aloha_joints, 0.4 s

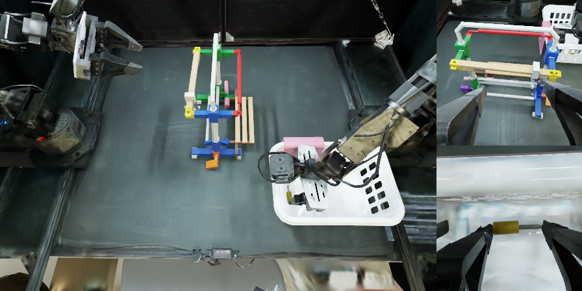R joints 35 2 43 -21 30 53, -170 -173 34, -3 33 -94, 100 0 -3, 49. L joints -1 -53 54 23 22 -27, 28 178 295, 12 -93 -36, -99 -15 3, 59. Camera -399 -5 674, 50 2 -87, 1 -100 -2
[-0.011, -0.927, 0.934, 0.402, 0.383, -0.465, 0.99, 0.607, 0.033, 0.748, -0.364, 0.515, 0.920, 0.82]

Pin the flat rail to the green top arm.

[-0.011, -0.927, 0.934, 0.402, 0.383, -0.465, 1.00, 0.642, -0.163, 0.671, -0.264, 0.773, 0.817, 0.70]
